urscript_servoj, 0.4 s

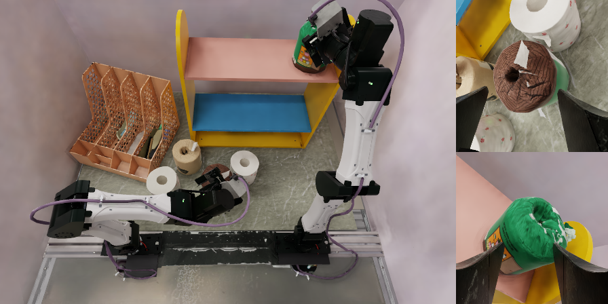R joints 2 103 149 -56 -13 -39, 434 -280 536, 96 24 -15, 28 -75 60, 59. L joints -83 78 50 -15 -46 2, 168 -1 162, 78 -40 -48, -62 -60 -50, 85. Camera -175 -5 946, 52 -3 -86, -1 -100 3
servoj([0.0318, 1.7894, 2.6040, -0.9745, -0.2208, -0.6849]) # right
rq_move(88) # right
servoj([-1.4468, 1.3545, 0.8651, -0.2568, -0.7973, 0.0263]) # left
rq_move(14) # left

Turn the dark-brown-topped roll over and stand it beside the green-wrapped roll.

servoj([0.0346, 1.8195, 2.6317, -0.9749, -0.2183, -0.6822]) # right
rq_move(126) # right
servoj([-1.4468, 1.3545, 0.8651, -0.2562, -0.8062, 0.0271]) # left
